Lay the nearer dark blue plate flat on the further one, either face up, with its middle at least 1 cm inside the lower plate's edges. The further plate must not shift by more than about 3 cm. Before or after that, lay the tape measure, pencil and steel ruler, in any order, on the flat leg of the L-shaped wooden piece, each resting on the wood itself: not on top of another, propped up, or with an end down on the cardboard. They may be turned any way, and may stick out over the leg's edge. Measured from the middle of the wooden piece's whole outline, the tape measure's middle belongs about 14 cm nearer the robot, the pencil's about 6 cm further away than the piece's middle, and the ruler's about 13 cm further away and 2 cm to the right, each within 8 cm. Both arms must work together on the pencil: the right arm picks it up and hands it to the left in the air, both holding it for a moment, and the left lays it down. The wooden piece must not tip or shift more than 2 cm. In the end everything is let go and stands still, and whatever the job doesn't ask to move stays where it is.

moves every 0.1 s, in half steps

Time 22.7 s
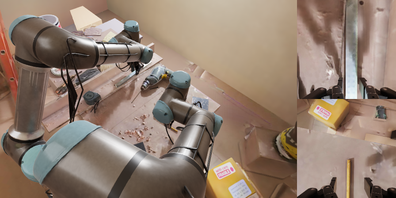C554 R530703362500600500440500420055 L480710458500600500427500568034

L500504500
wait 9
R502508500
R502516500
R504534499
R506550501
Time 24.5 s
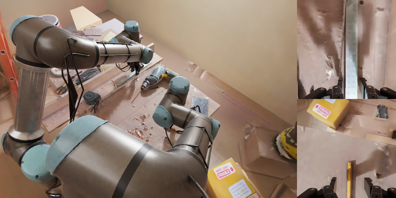C554 R531711362500600500441500419055 L479711458500600499427500568034

R504524499 L500468500
R502516500 L500448500
R502510500500500500460 L500420500
R502508500500500500460 L500398500
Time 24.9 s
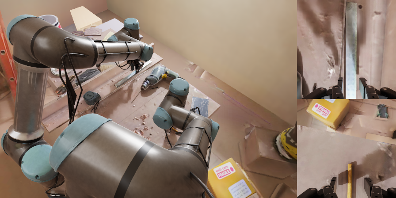C554 R531714362500600500441500419055 L479706458500600499427500568034

R502504500500500500460 L501374485501506498507
L501356471501512498507
R502500500500500500460 L503362436503528493507
R502500500500500500474 L504372404504542491507
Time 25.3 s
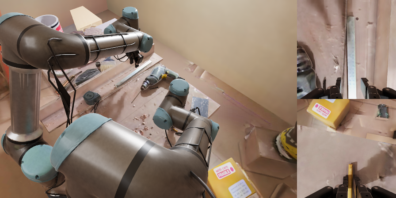C554 R531714362500600500441500419015 L480690455501600500430501572040

R500500500500500500485 L505394373505556486500
R499494496500500500485 L504414353505566486500
R500494498500500500493 L505428340505572485500
R500494498500500500494 L504436335505576485500
